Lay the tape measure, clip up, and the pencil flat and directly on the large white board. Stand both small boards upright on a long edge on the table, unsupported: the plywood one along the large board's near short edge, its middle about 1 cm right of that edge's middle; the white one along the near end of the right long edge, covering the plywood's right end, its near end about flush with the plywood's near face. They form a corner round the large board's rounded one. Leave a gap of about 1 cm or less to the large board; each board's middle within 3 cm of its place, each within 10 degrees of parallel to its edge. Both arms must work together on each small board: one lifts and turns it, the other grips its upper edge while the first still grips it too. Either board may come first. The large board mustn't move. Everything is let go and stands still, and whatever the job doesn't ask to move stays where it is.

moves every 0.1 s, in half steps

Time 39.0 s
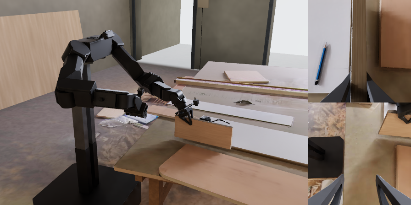C520 R483658623527573562591501459054e401607590 L553683653548583470449498414018e496640736

Re501484497 L516510513505500496490
R497496499 L514514514505502496490
L515516518506500498490
L516516520506500498490
L516516520505500496490
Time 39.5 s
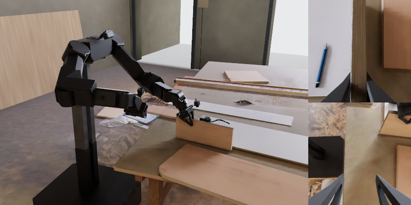C520 R483658623527574562591501460054e401605590 L554685654548583470448498414018e497640736

L513510517505500496490
L509508514e510490505
L506508511e510490503
L511502511508500493490
L513500512506500493490
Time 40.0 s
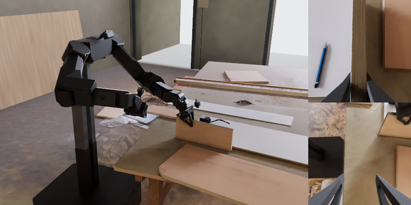C520 R483657624527573562591501459054e401605590 L555686655547583470449498414018e498639737

L512500510506500493490
L507502506
L501502504
hold
hold
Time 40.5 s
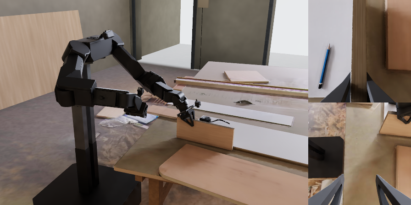C520 R483657623527573562591501459054e401605590 L556686656549583471449500414018e498639737

hold
L501502504
L501504504
L501504504500500500538
L501504502500500500538
L496506501501500502532
L491518505502500506512
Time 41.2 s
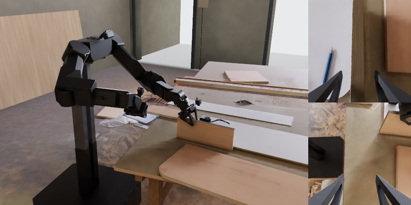C520 R483657623527573562591501459054e401605590 L557683655551581470449501414053e499638737

L490524508502500506500
L492520507
L492520507
L496490506
L499456503
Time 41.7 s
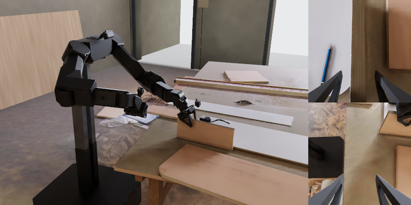C520 R483657623527573562591501459054e401605590 L556685657548583472449501414054e499639738

L503430497
L505414490496502495500
L495432515489500498500
L483458545483500500500e513524574
L475482569481498505500e505544597
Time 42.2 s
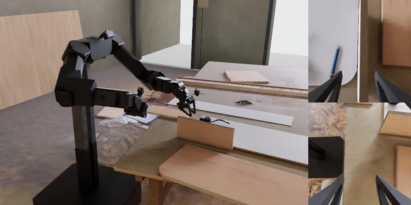C520 R483657623527573562591501459054e401605590 L554672663547582467451494413054e502640747

L467492572481498507500
L462484557479500506500
L462474553476500505500
L470478563476498505500
L470484567477496507500
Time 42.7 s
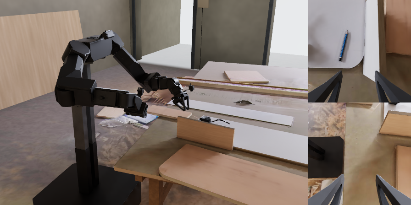C520 R483657623527573562591501459054e401605590 L547672680543579456454478414054e497651768

L468488568479496506500
L467486564476498505500
L469488565476498505500
L471490571479496506500
L473492570479496506500
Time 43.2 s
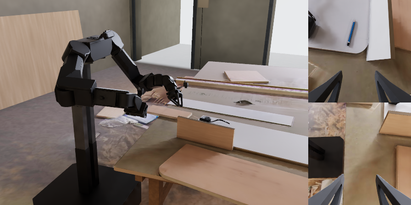C520 R483657623527573562591501459054e401605590 L539672697539573444459460418054e487659787

L472490568478496504500
L473494570481494505500
L471496571481496505500
L473494570480496503500e428524559
L475498574481494505500e423520557
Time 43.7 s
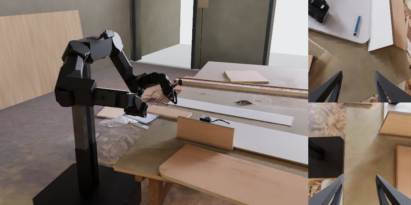C520 R483657623527573562591501459054e401605590 L532673714537565434464445425054e472665804

L473500570479494508500
L476500573481494505500
L480502576481494505500
L477506575482492505500
L477508575483492506500
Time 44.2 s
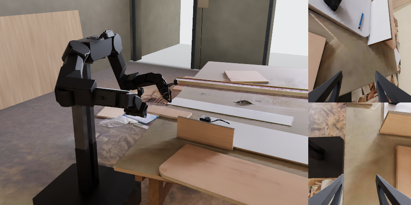C520 R483657623527573562591501459054e401605590 L525675730535555424470430435054e453667817

L475506574483494506500
L480508576482492505500
L478510577483492506500
L478518577484492508500
L480520578484494508500
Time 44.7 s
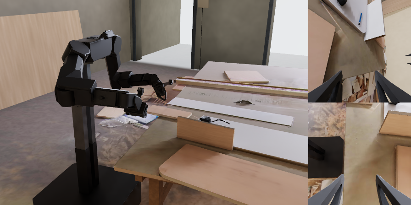C520 R483657623527573562591501459054e401605590 L518676746535543417475418448054e435664827

L483526579484492508500
L482528582486490509500
L479530581485492510500
L479528579485492510500
L481532580485490510500
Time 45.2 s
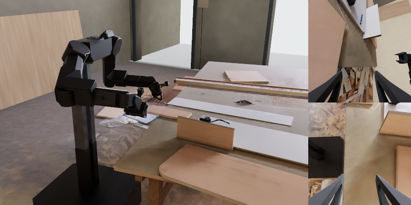C520 R483657623527573562591501459054e401605590 L512681763535532412482410460054e422660832

L480532576485492510500e455494500
L480538576483492511500
L480536572480490510500
L476546571483490513500
L476548571482490513500
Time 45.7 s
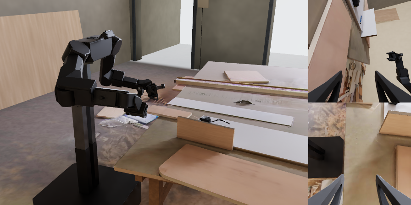C520 R483657623527573562591501459054e401605590 L506686780536520409488404474054e414658833

L478546571481490512500
L478556566481488512500
L478562560482488513500
L481564552483490513500
L492544535488492509500
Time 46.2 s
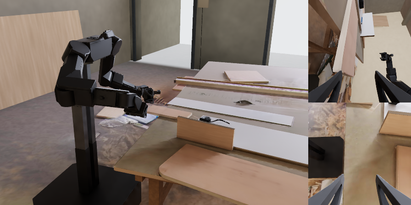C520 R483657623527573562591501459054e401605590 L500698794538511408497401487054e413659832

L506536511489492504500
L508532493488494502500
L510536486487494505500
L503532486489496504500
L501528487491496504500
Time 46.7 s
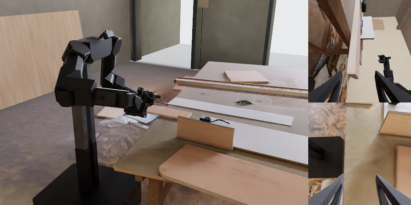C520 R483657623527573562591501459054e401605590 L501704794540505409499400494054e416662828

L502524489491496504500
L501520487491496504500
L501520487493496503500
L501518485493498503500
L503516486493498503500
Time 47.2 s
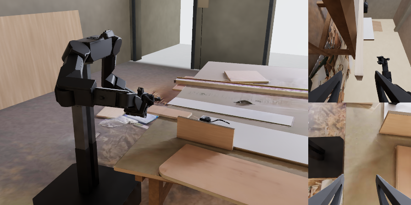C520 R483657623527573562591501459054e401605590 L501708793541503409501400497054e418664825

L502510489494498502500
L500506489
L500504489
L500504489
L500504489
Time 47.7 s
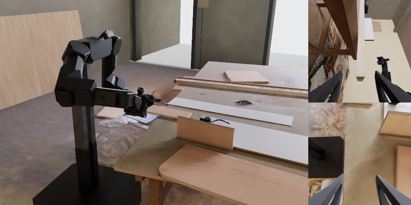C520 R483657623527573562591501459054e401605590 L502708793542502409501400498054e419665825

L499504492
hold
hold
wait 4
L512498476
L520494458
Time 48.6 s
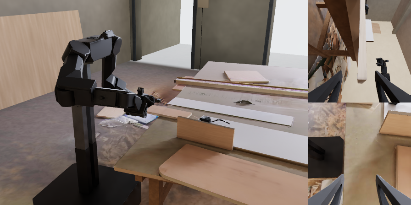C520 R483657623527573562591501459054e401605590 L503709790543502410503400500054e419666823

L520492445
L513486465
L510490475
L510496477
L510496470
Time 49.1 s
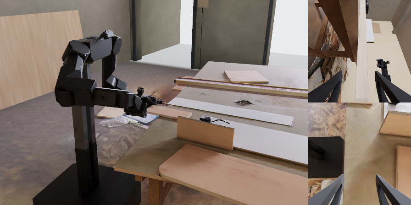C520 R483657623527573562591501459054e401605590 L506709783543501410502400500054e420668821

L511494472
L509494479
L506496483
L506496483
L506496483
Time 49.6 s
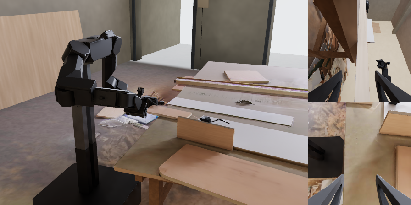C520 R483657623527573562591501459054e401605590 L508709779543501410502400500054e421669819

L507496485
L504496488
L502496493
L500496496
L500496496
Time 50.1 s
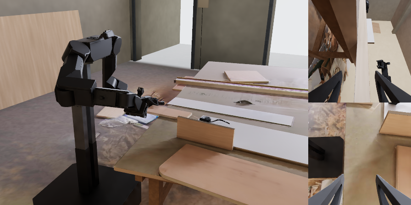C520 R483657623527573562591501459054e401605590 L508709777542501409502400500054e421669818

L500496496
hold
hold
hold
hold
L498500501500500500460
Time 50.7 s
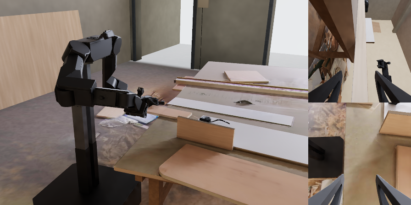C520 R483657623527573562591501459054e401605590 L508708777542501409501400500047e421669818

L498500501500500500460
L498500501500500500460
L501500502500500500480
L499504503501500502484
L499504503501500502484
L499504503500500500484
L501472502
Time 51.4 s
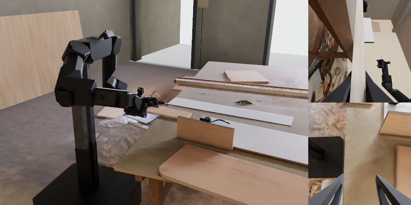C520 R483657623527573562591501459054e401605590 L509707777542501409501400500017e421669819

L501444502
L497430503
L500440496512512487490
L514446486521520475490
L523444476525524469490
